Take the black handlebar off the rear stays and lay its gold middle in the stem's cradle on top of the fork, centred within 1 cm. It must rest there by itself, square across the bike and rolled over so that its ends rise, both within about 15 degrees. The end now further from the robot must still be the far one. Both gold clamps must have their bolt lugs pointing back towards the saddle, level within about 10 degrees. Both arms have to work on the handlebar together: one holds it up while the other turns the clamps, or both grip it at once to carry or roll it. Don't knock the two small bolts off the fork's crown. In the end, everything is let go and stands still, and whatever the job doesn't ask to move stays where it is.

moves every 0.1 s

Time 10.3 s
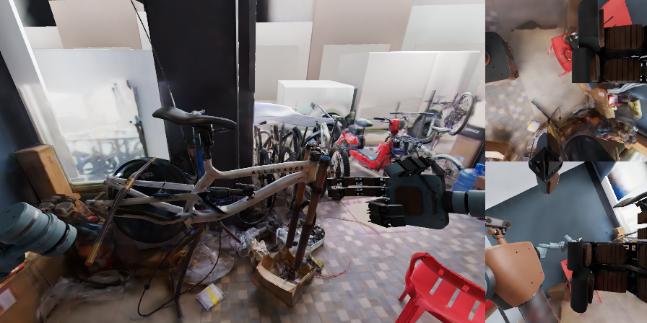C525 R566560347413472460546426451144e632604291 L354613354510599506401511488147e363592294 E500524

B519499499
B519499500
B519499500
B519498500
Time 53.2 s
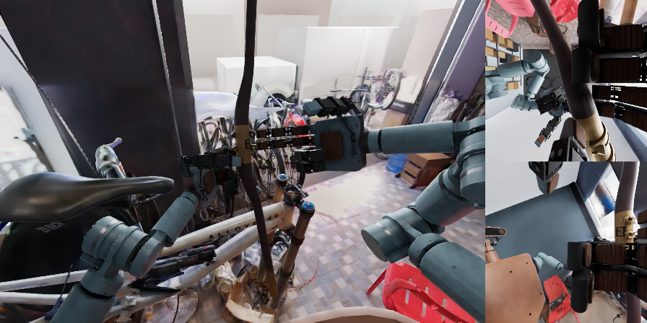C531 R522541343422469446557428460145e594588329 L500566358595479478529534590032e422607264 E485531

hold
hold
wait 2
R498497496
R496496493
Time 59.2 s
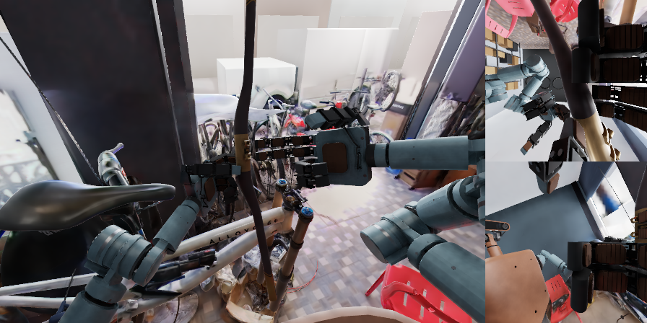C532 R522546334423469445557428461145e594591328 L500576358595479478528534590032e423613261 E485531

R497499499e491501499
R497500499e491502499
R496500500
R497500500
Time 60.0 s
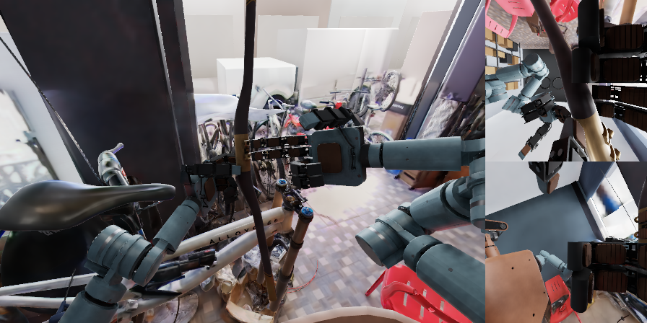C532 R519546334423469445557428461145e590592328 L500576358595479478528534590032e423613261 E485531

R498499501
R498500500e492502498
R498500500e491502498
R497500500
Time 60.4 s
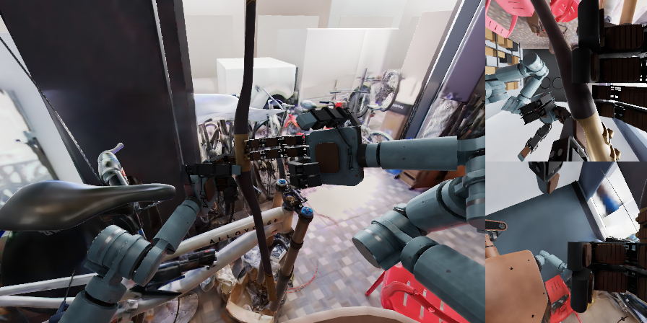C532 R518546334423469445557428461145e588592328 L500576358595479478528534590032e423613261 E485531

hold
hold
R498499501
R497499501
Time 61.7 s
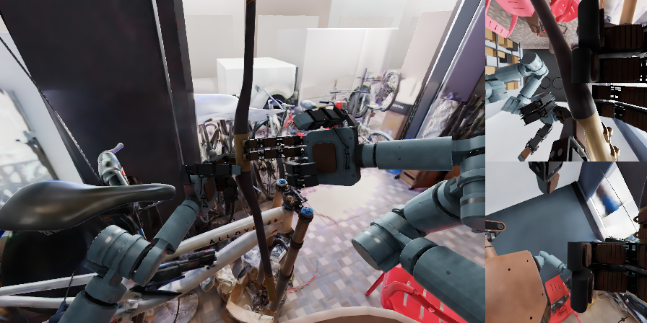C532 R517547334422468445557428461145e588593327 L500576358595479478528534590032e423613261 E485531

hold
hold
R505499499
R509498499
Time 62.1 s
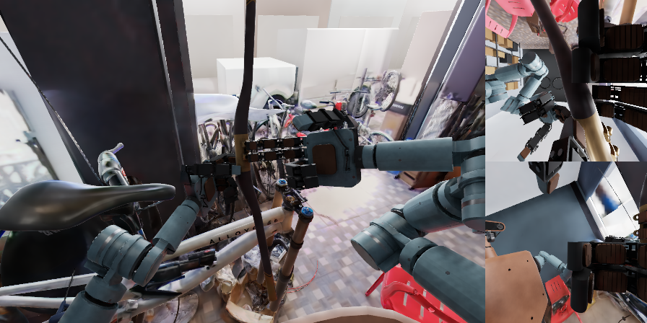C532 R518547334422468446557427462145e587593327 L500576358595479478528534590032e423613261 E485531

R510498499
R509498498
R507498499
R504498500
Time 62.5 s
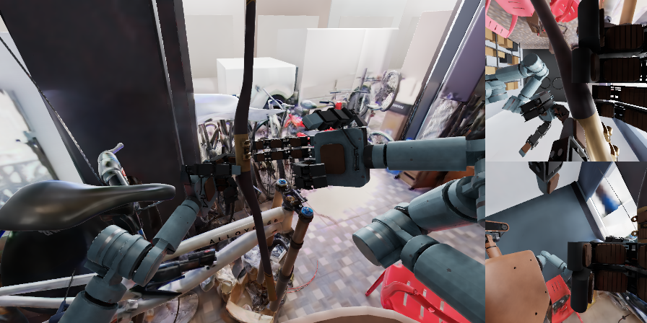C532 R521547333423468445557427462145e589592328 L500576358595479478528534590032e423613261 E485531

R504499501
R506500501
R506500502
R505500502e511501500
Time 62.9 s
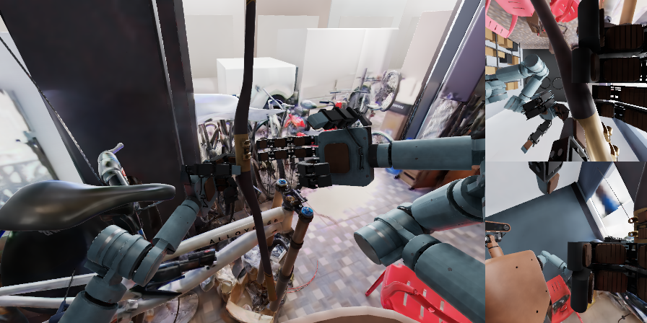C532 R523546334423468445557428461145e590592328 L500576358595479478528534590032e423613261 E485531

R504500502e512501500
R504500502
R504500501
R503500501
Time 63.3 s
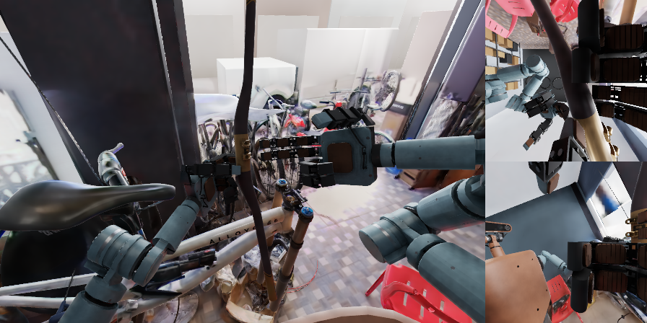C532 R525547334422468446557428461145e594592328 L500576358595479478528534590032e423613261 E485531

R503499502
R503499502
R502500501
R502500500
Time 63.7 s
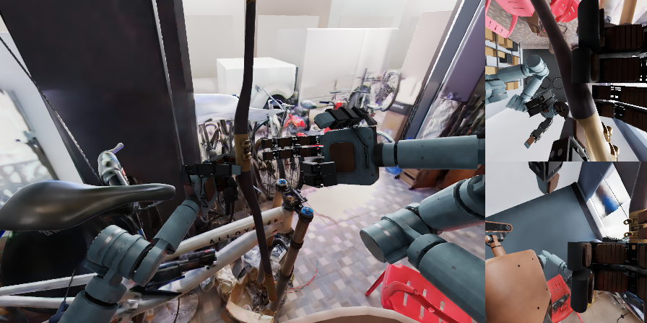C532 R526547335423468446557428461145e595592328 L500576358595479478528534590032e423613261 E485531

R502500501e508501499
R502499501e508501499
R503500501
R503500501
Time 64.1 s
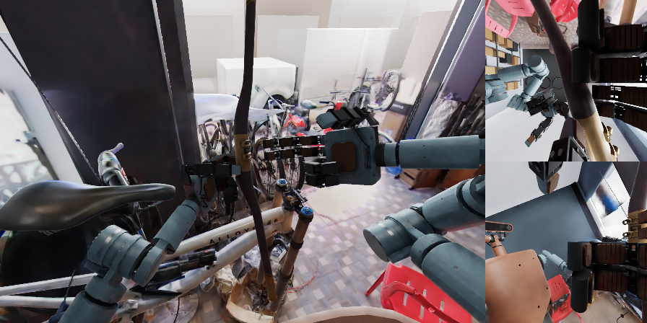C532 R527547335423468445557428461145e597592328 L500576358595479478528534590032e423613261 E485531

R502500501
R502499501
R502499501
R502500501
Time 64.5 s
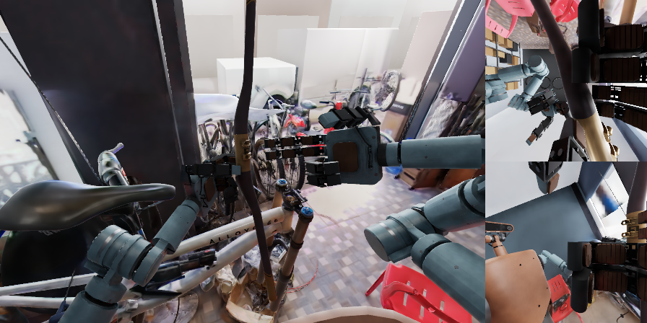C532 R528547335423468445557428461145e597593328 L500576358595479478528534590032e423613261 E485531

hold
hold
hold
hold
R498504503502501500460
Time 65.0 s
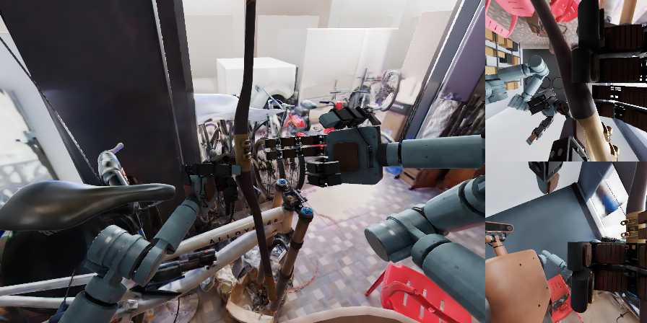C532 R528547336422468446557428461127e597593328 L500576358595479478528534590032e423613261 E485531

R497509506503503499460
R496511508502504499460
R495511507503503499463
R496512507503503498500
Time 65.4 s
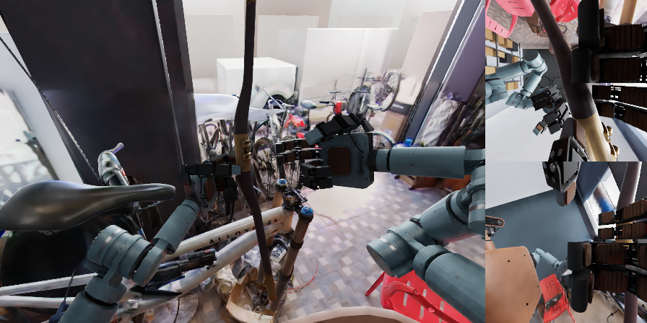C532 R526552339419472448554429454061e598599325 L500576358595479478528534590032e423613261 E485531

R496511507503504498500
R496511507503504499500
R497506504
R498507504501502499500
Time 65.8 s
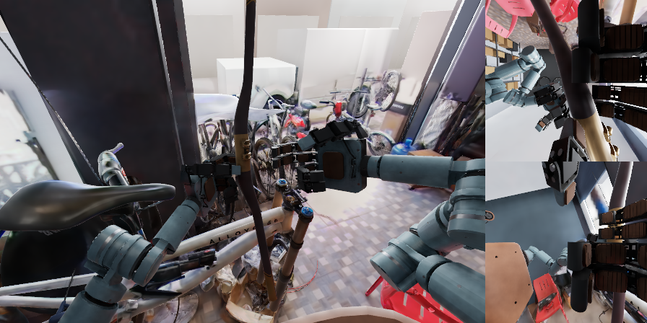C532 R525555341416475451551430449062e598603322 L500576358595479478528534590032e423613261 E485531

R498510506503503498500e494511492
R497512506503503498500e494514490
R496512505502504499500
R497512506502504499500
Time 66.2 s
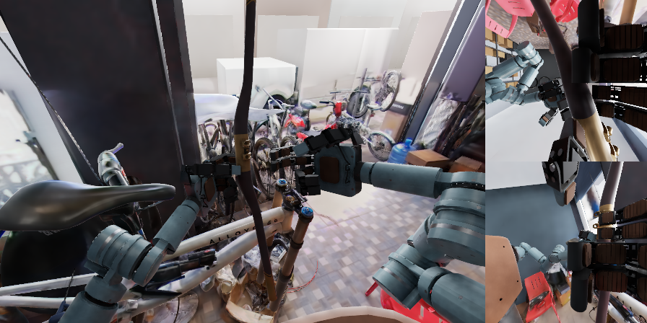C532 R524560345413480455545432443062e598608318 L500576358595479478528534590032e423613261 E485531

R497512506503503499500
R498511506503503499500
R499512505503504498500
R500513504503505498500e498513486
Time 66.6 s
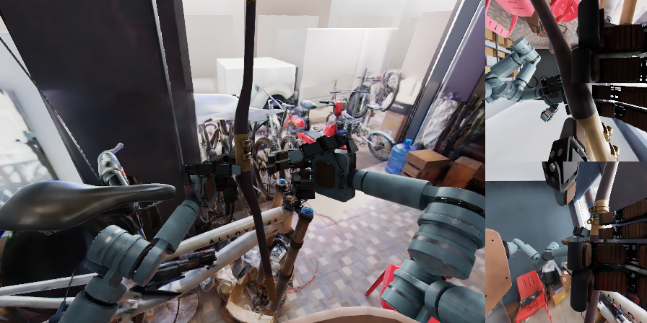C532 R523565347410484459541434437062e599613313 L500576358595479478528534590032e423613261 E485531

R500514504503504498500e498515484
R500513504504504498500
R501513504504505498500
R500511503502504499500
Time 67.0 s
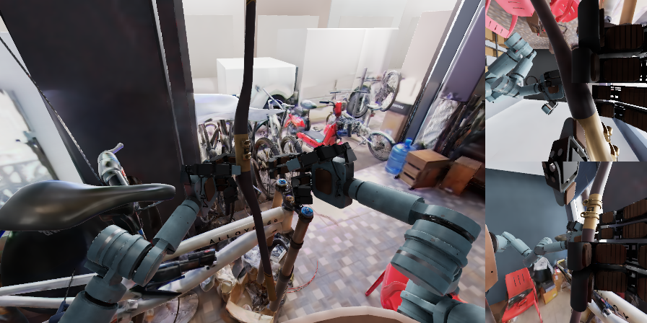C532 R523570348407488464535437431062e600619307 L500576358595479478528534590032e423613261 E485531

R502511502503504499500
R504512502505505498500
R504514502504505497500
R504514502504505497500e502512479
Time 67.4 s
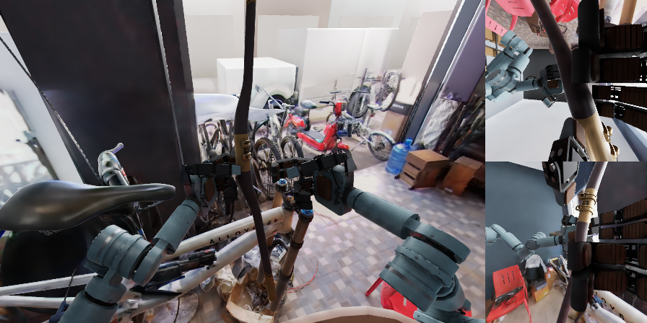C532 R525575349405493471527441424062e603623300 L500576358595479478528534590032e423613261 E485531

R503512501503504498500e501512479
R504512500503505499500
R505512501505506498500
R505514500505505497500
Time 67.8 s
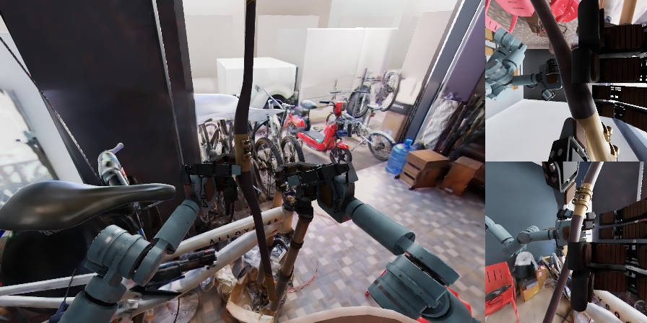C532 R527580350402497478520446418062e605628292 L500576358595479478528534590032e423613261 E485531

R505514500505505497500
R504509500503504498500
R502511499503504498500e501506482
R502513499505506498500e502507478
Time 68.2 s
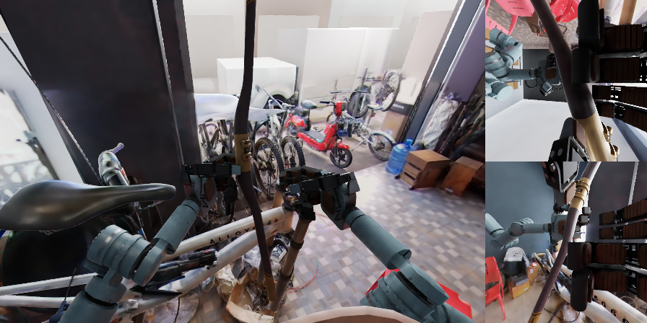C532 R529585350401502486511452413063e608630284 L500576358595479478528534590032e423613261 E485531

R503515499505507498500
R503513499505506497500
R496511499504505497500
R490509499503504498500
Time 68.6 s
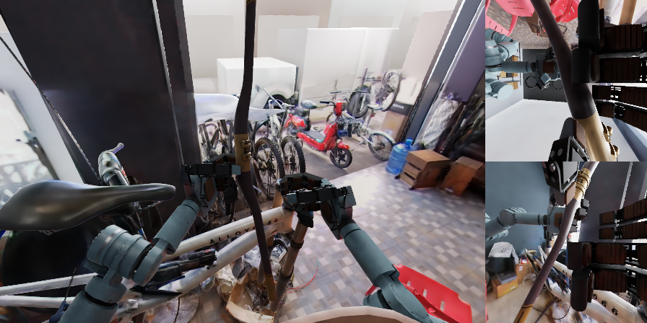C532 R528590349400506495502458409063e608631279 L500576358595479478528534590032e423613261 E485531

R489508499503503499500
R488508499503503499500
R488508499503503498500
R491506499502503499500
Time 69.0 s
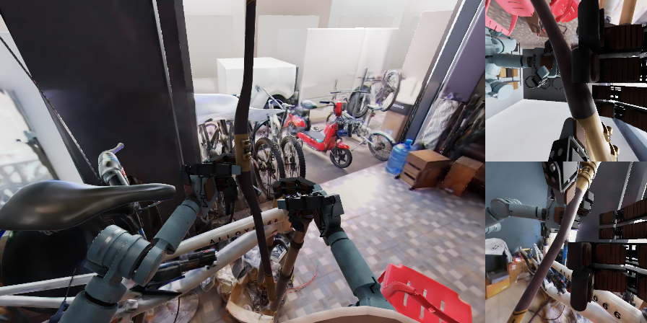C532 R523594349400508500497462408063e604632278 L500576358595479478528534590032e423613261 E485531

R490503499
R487501500
R486500500
R487499500
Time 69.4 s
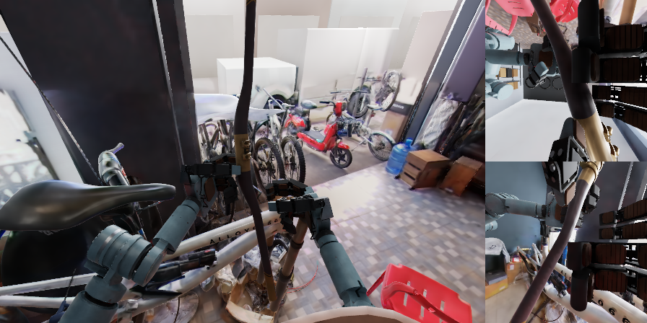C532 R518595349400508501496462408063e599633278 L500576358595479478528534590032e423613261 E485531

R489499500
R490500500
R491500500
R495499500
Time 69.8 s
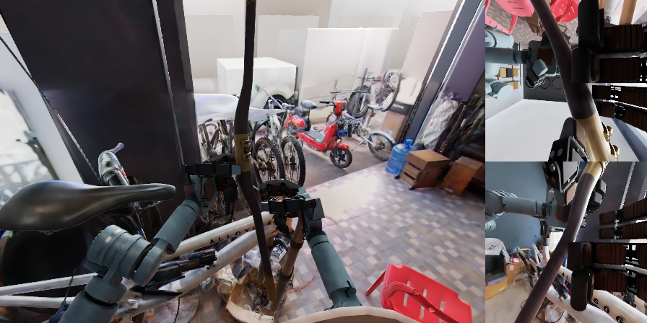C532 R514595349400508501497462408063e595633279 L500576358595479478528534590032e423613261 E485531

R496499500
R494500500
R494500500
R494499500
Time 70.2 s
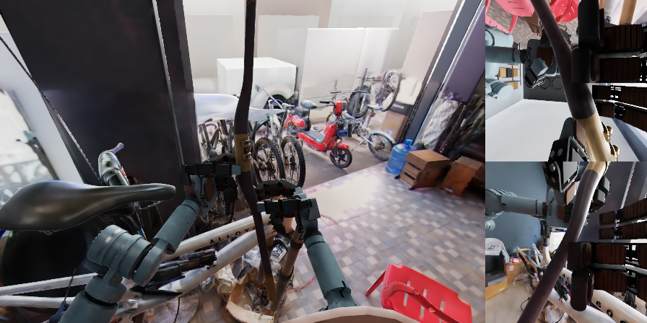C532 R512595349400508501497462408063e593633279 L500576358595479478528534590032e423613261 E485531

R495499500
R495500500
R496500500
R497499500
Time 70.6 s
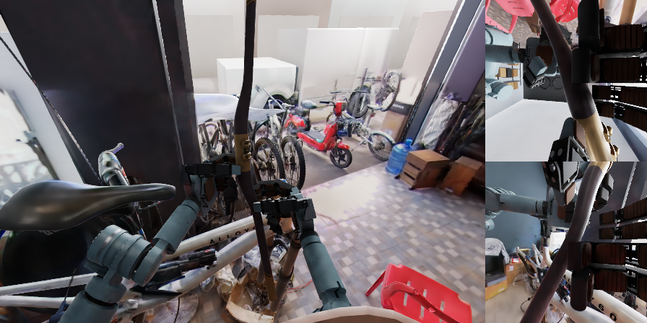C532 R510595349400508501497462408063e591633279 L500576358595479478528534590032e423613261 E485531

R497499500
R497500500
R497500500
R497499500
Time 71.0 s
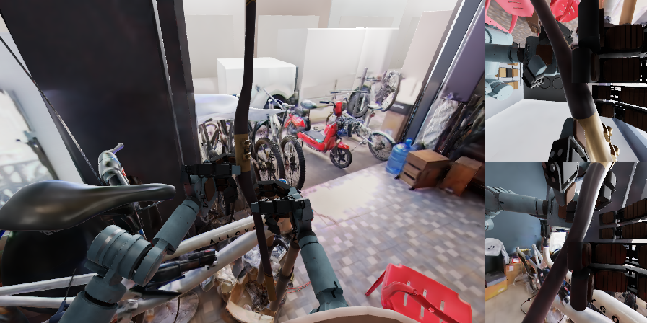C532 R508596349400508501497462408063e590632280 L500576358595479478528534590032e423613261 E485531

R497499500
R498499500
R498499500
R498500500
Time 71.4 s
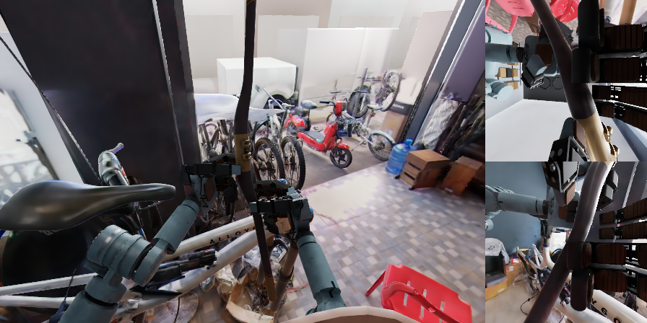C532 R507596349400508501497462408063e589632280 L500576358595479478528534590032e423613261 E485531

R498500500
R497499500
R497499500
R498500500
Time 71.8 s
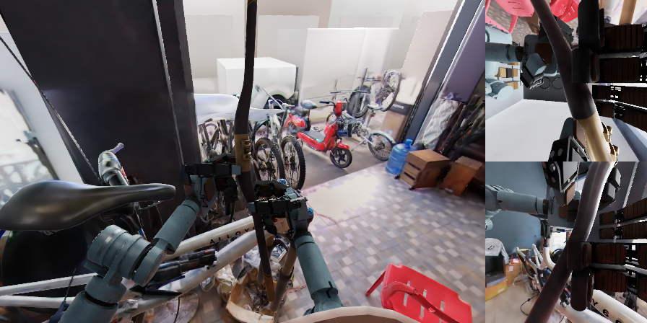C532 R506596349400508501496462408063e588632280 L500576358595479478528534590032e423613261 E485531

R498500500
hold
hold
hold
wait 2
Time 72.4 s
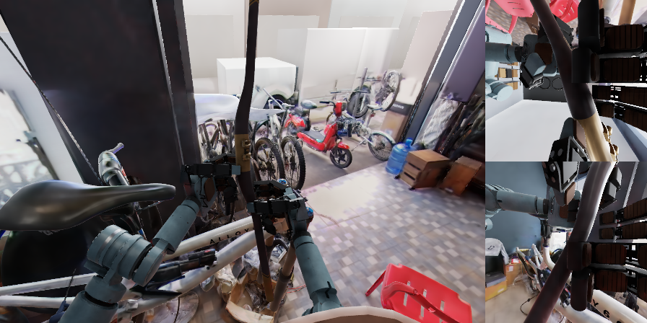C532 R506596349400508501496462408063e588632280 L500576358595479478528534590032e423613261 E485531

R500499500500500500460
R500499500500500500460
R500499500500500500474
R500500500500500500478
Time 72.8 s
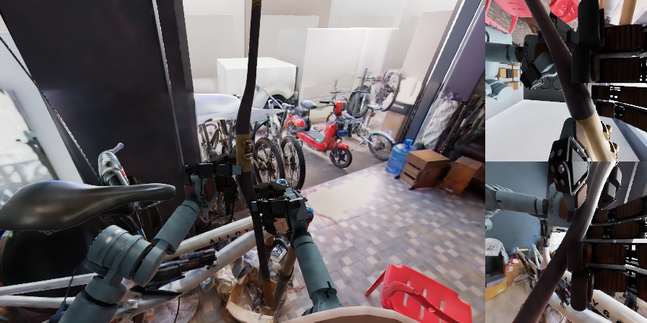C532 R506596349400508501496462408024e588632279 L501576358595479478528534590032e423613261 E485531

R500500500500500500483
R500499500500500500483
R500499500500500500483
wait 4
Re496502486
Re491505472
Re499500496
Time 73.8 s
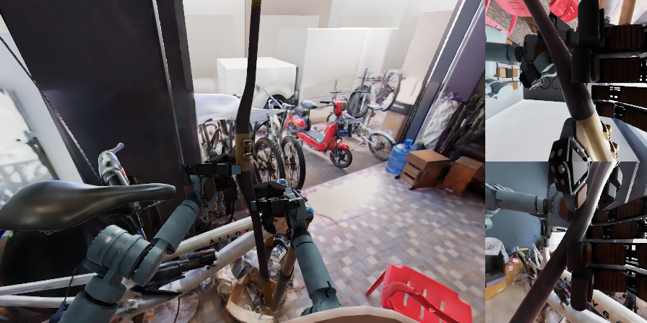C532 R506596349400507501496462408024e586633275 L500576358595479478528534590032e423613261 E485531

Re498500493
R499498500e500500497
Re497501490
Re501500499
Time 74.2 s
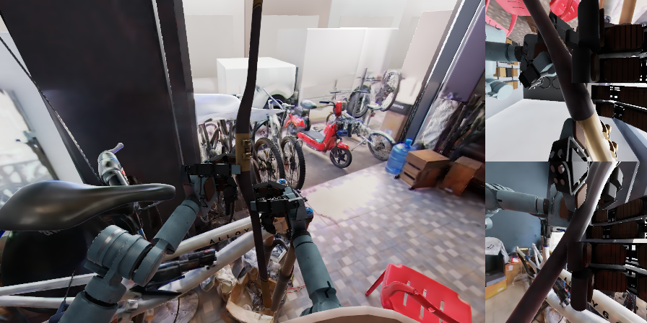C532 R506596349400508501496462408024e586633275 L500576358595479478528534590032e423613261 E485531

R501502500e499500494
Re501499502
Re499500496
Re502499503
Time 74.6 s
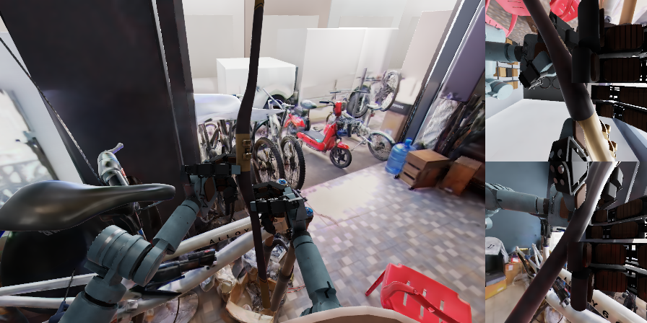C532 R506596349400508501496462408024e586633274 L500576358595479478528534590032e423613261 E485531

Re499500496
Re502499503
Re499500496
R500498500e501499503
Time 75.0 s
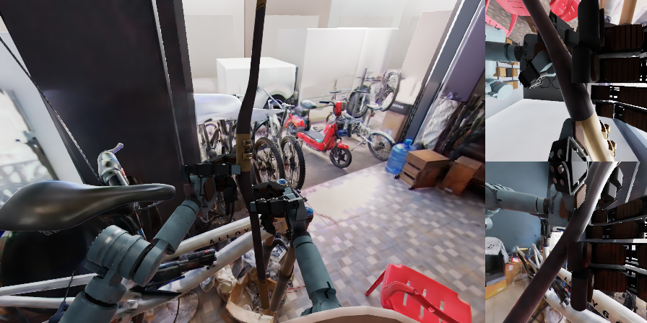C532 R506596349400508501496462408024e586633274 L500576358595479478528534590032e423613261 E485531

Re499500496
R499498500e501499503
Re499500497
R499498499e502499504
